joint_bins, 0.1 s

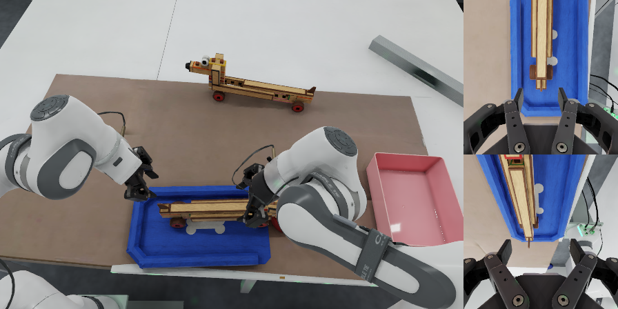R joints 47 -29 -2 -142 28 130 117, 282 -17 251, -3 47 -88, -100 -7 0, 86. L joints -32 -43 5 -147 -13 113 65, 317 216 252, 2 -32 -95, -100 -9 1, 54. Camera 0 -1 975, 51 1 -86, 6 -100 2

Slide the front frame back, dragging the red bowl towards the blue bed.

128 128 128 128 128 128 128 252 128 128 128 128 128 128 128 157
